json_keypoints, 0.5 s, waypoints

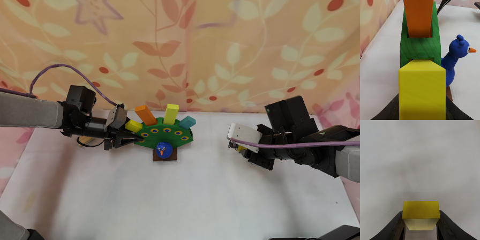R 260 -190 67, 35 28 -89, 90 -35 24, 28. L 300 119 84, -2 -95 -33, -99 -2 10, 27. Camera 53 3 574, 52 -1 -86, -1 -100 0
{"right": {"points": [217.8, -224.4, 174.0, 238.2, -182.0, 61.0, 281.8, -198.9, 72.8]}, "left": {"points": [302.5, 232.6, 123.7, 276.8, 118.9, 86.9, 323.4, 119.6, 82.0]}}

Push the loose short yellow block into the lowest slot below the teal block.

{"right": {"points": [241.2, -224.3, 180.1, 297.1, -140.1, 114.7, 308.5, -155.1, 108.1]}, "left": {"points": [302.3, 232.8, 123.5, 290.0, 119.2, 85.4, 309.9, 119.5, 83.3]}}
